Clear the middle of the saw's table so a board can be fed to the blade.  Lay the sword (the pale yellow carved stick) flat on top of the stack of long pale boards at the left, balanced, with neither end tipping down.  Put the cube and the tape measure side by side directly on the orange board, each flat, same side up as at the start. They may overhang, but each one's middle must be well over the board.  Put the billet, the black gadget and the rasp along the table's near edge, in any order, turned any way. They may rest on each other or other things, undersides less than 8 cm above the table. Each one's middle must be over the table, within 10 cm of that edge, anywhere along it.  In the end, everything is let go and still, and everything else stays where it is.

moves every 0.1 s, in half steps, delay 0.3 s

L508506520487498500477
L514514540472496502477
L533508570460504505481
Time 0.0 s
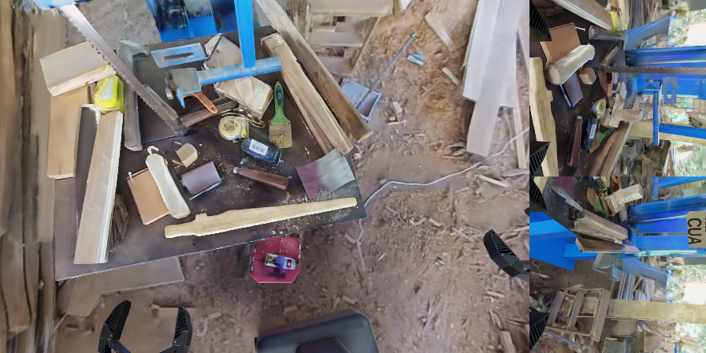C575 R612640272455527585589502547094e631661149 L451642236508527596600496493095e479663119

L543514590450508507491e257396645
L548532593437522511500e235330639
L561544594425538517500e232272660
L556548581426554524500e277272671
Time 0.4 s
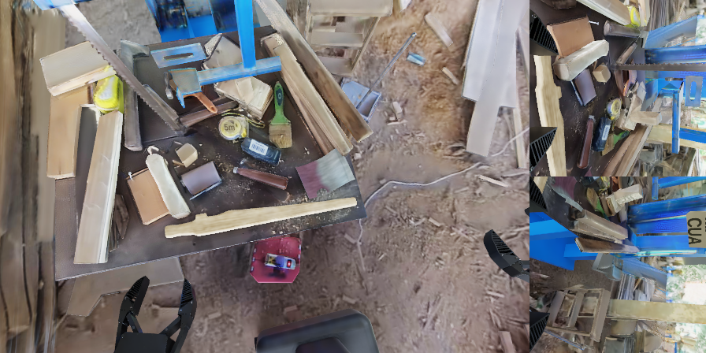C575 R612640272455527585589502547094e631661149 L455646246507543590600494495072e461659134

L533558563430560530500e345296669
L512554544450560529500e406328619
L519538534472562522500e443362570
L536534527482568518500e468394551
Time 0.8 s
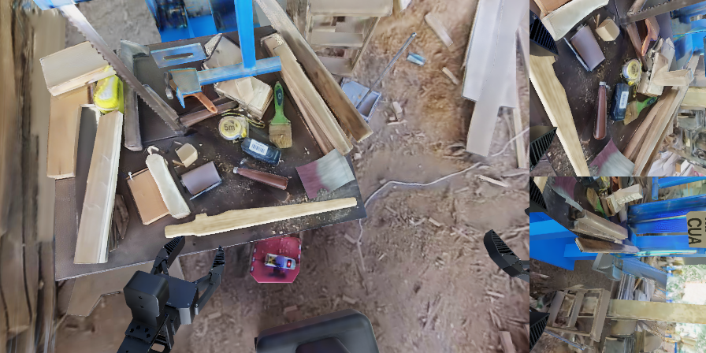C575 R612640272455527585589502547094e631661149 L471652260528569567594495465072e435639153

L545536522488572516500e487424554
L548536521490574515500e501450561
L546536520492572516500e514472567
L548534521493566514500
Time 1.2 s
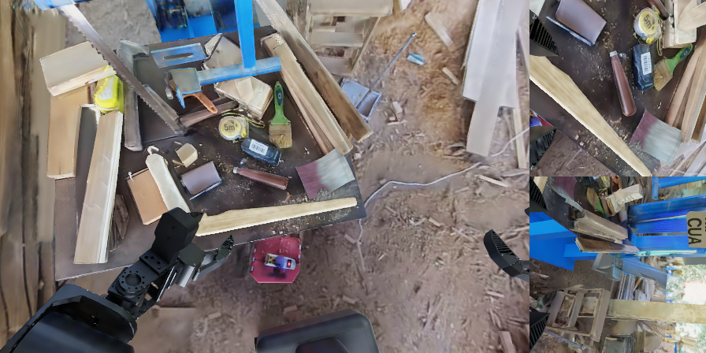C575 R612640272455527585589502547094e631661149 L476657266541578546577498436072e426620167

L547530523496560512500
L534522521497546510500
L523518516498534508500
L510508512501518503500
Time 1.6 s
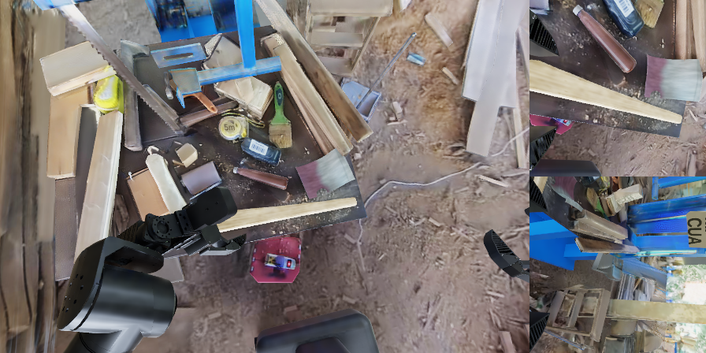C575 R612640272455527585589502547094e631661149 L486663270550584519536500407072e429615180

L502502505
hold
hold
hold
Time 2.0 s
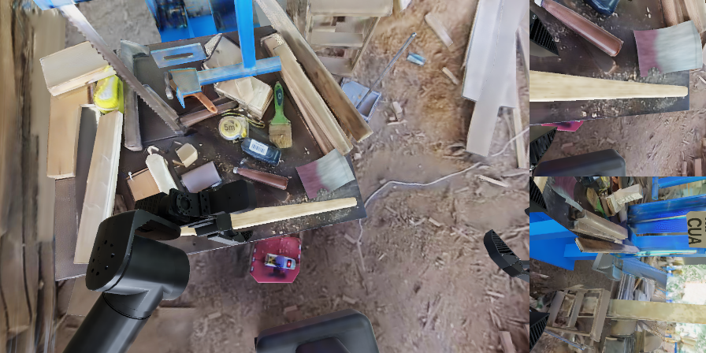C575 R612640272455527585589502547094e631661149 L490666273550586508516500401072e433615187

L512528504
L521558508
L526584502
L521590502
L516570499
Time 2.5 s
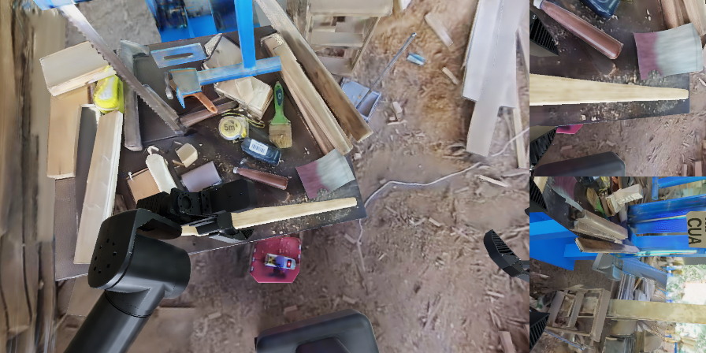C575 R612640272455527585589502547094e631661149 L492671274550586509517501401072e434617188

L508546497
L503520499499500502460
L501510498499500502460
L503504499500500500460
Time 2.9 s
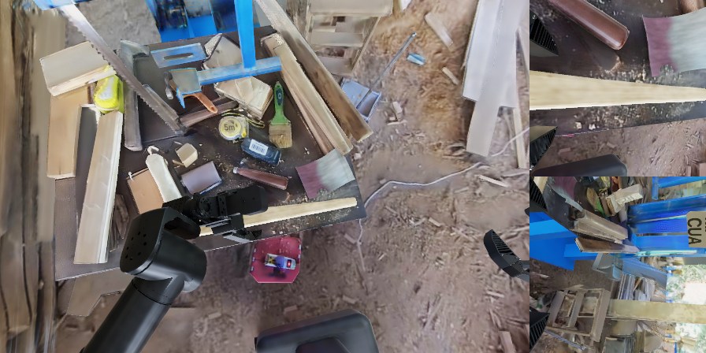C575 R612640272455527585589502547094e631661149 L495684275550586509516500401072e437621189

L502502501500500500474
L503502499500500500479
L503502499500500500479
L502472496500500500479
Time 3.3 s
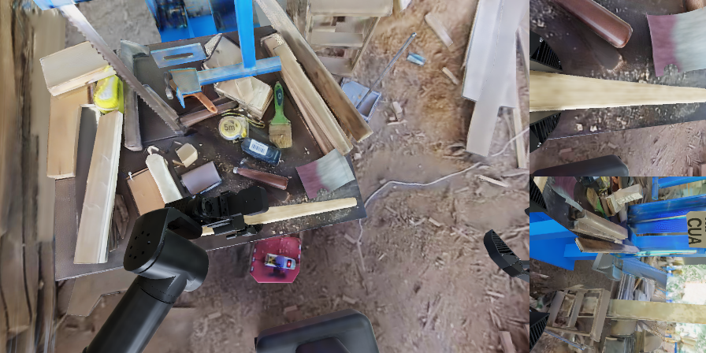C575 R612640272455527585589502547094e631661149 L495685275549587508517500401042e437622189

L503442495
L494400495503498499490
L487376491503496499490
L439410483504482500490
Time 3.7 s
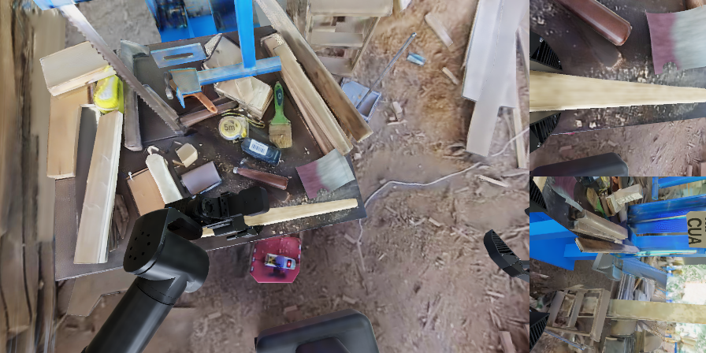C575 R612640272455527585589502547094e631661149 L496682273549587507517499401042e436621189

L396456476504468500490
L367492466500462500490e456496409
L375496463500464500490e464496411
L375500463502462501490
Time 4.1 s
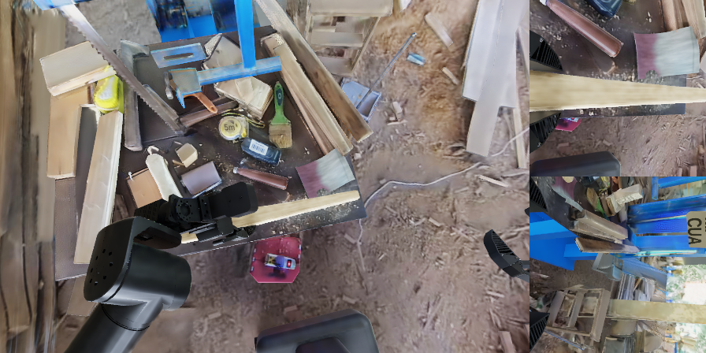C575 R612640272455527585589502547094e631661149 L484664270548586515530500404042e430613181

L373500464502462501490
L373500464500462500490
L371500468500460500490
L367498479502456501490
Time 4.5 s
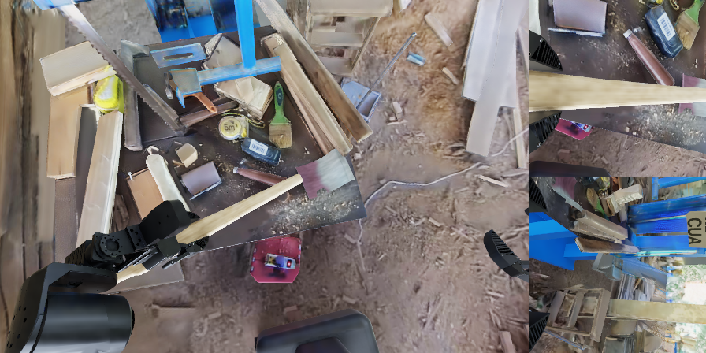C575 R612640272455527585589502547094e631661149 L458663262542586528554501416042e423610164

L364498491502454501490
L367498512502448501490
L370498534502444501490
L389496563503442499490e514548567
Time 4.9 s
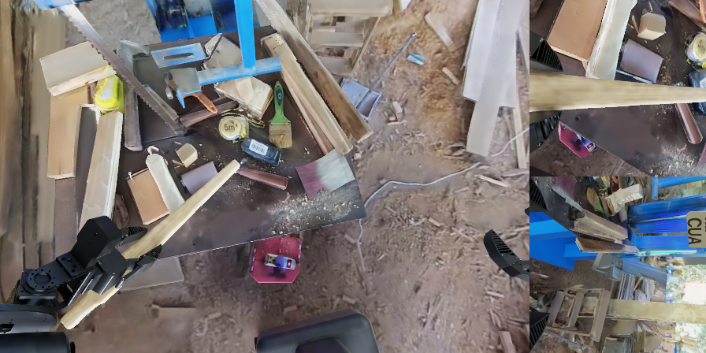C575 R612640272455527585589502547094e631661149 L435663258534586539574501433042e420605154

L399492586503440499490e525556599
L417500595504444497490
L419500596504446500490
L448514566503464499490
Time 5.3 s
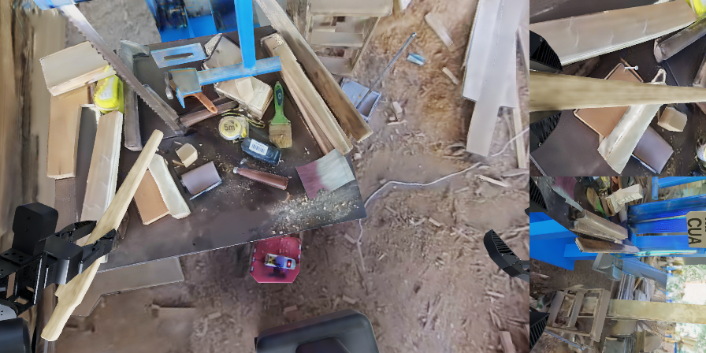C575 R612640272455527585589502547094e631661149 L409664267514586549595503468042e422608160

L476530535502482496490
L486522511500492500490
L496508503
hold
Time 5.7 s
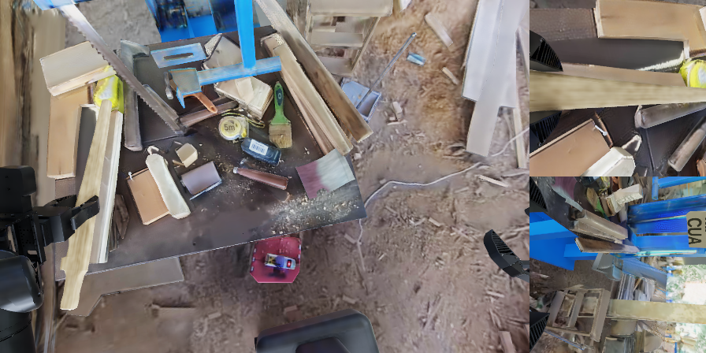C575 R612640272455527585589502547094e631661149 L395668283498586552600502500042e428615179

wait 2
L499516502
L499532502502502501490
L500534500
L499526497
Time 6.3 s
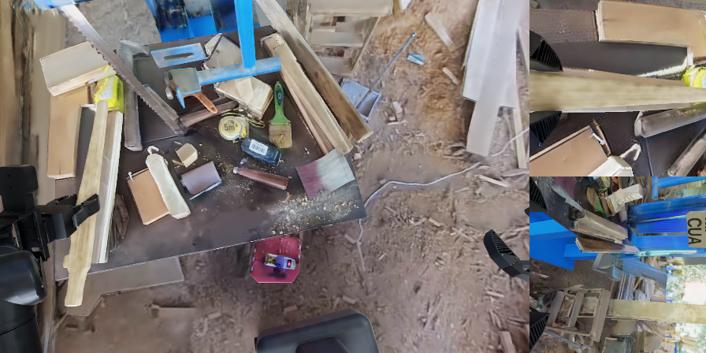C575 R612640272455527585589502547094e631661149 L395669283497585552600503501042e429616181

L498510499501502498521
L500504500501502498521
L498502499500500500518
L498502499500500500508
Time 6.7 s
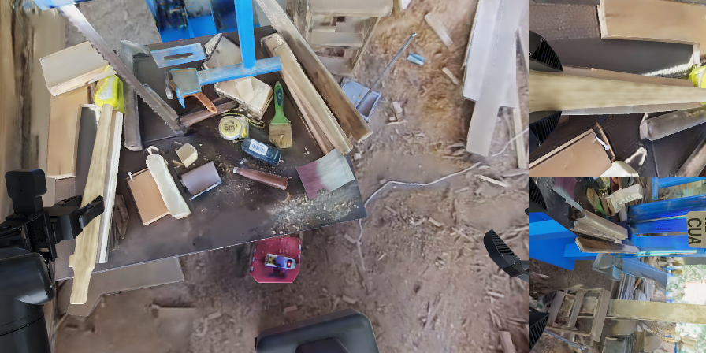C575 R612640272455527585589502547094e631661149 L395674283498585553600502499044e430618180

hold
hold
hold
hold
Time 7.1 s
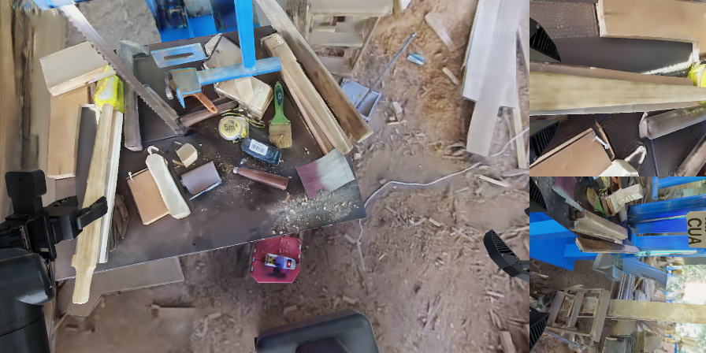C575 R612640272455527585589502547094e631661150 L395674283499585553600502499062e430618180

R471508514489494495460 L500470496
R444514528481488488460 L500440491
R402512545476478481464 L536420504500488500508
R379520556469476478479 L574426512500474500508
R365516556470472474494 L621454531501468498506
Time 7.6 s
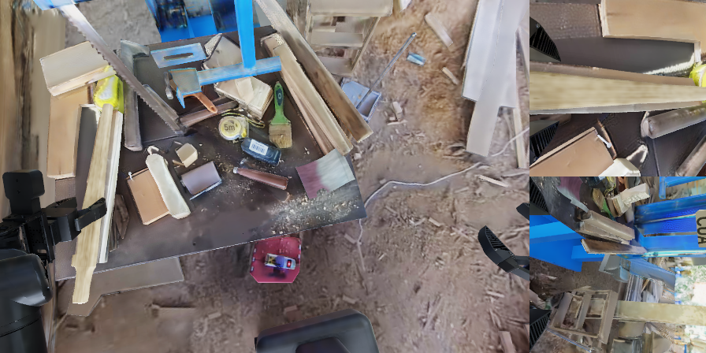C575 R607643274453536581587502549074e636661160 L395669282499585552600502499062e430617181

R363532557465472467500e590362729 L633488532502462496500
R339536555465466458500e554344747 L645504527497450496500
R333542554466466452500e505336752 L685500531496440494500e585592558
R338550549473468446500e451354726 L691500525495438491500e587596550
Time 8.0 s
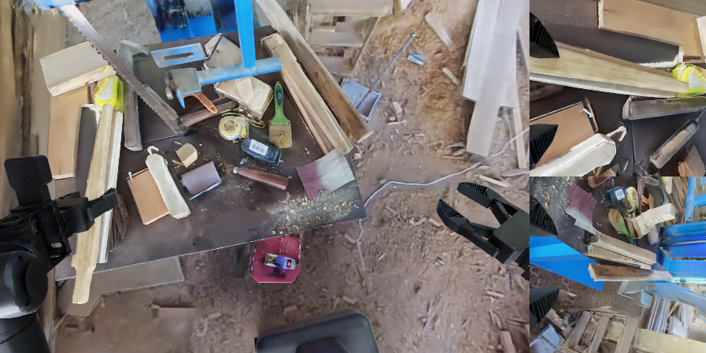C575 R589646282448549570581502559054e645656187 L407661285491585551599503514069e432618185

R346552547481470448500e405380689 L687498514494436490500e568580534
R345548535493470454500e379408646 L651502492488444488500e545556518
R344538522502470463500e374432603 L614512472482456487500e526534506
R354534511506472474500 L576520464480472490500e509516500
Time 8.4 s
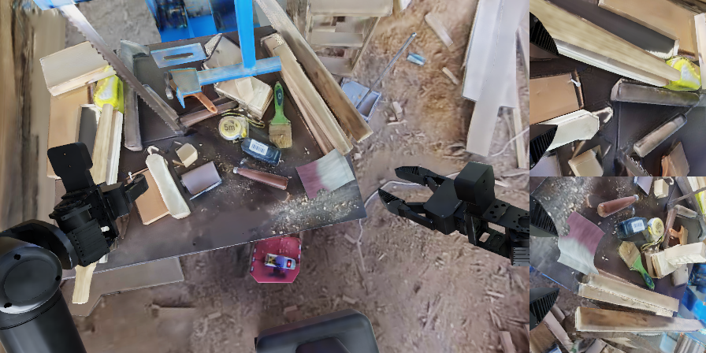C575 R561652289448569550567497574054e644638220 L422661293482582554596503529069e438624189

R364530509509474478500 L536518477488490496500
R364530504510474480500 L504504493
R364530509510474480500e393428532
R393528510509480482500e409432522 Le478476489
